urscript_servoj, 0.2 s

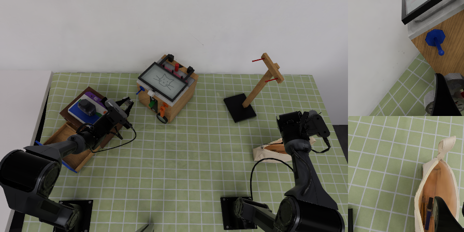R joints -16 79 -54 -38 62 80, 226 -492 178, 9 -58 -81, -99 -15 0, 23. L joints -20 101 -37 18 -47 22, 397 120 139, 81 -56 -19, -57 -66 -49, 21. Camera -9 4 851, 44 -8 -90, -2 -100 7
servoj([-0.2750, 1.3795, -0.9370, -0.6657, 1.0891, 1.3953]) # right
rq_move(197) # right
servoj([-0.3449, 1.7620, -0.6385, 0.3097, -0.8256, 0.3776]) # left
rq_move(202) # left

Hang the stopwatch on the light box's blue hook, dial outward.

rq_move(195) # right
servoj([-0.3587, 1.7877, -0.6719, 0.3000, -0.8567, 0.3634]) # left
rq_move(230) # left
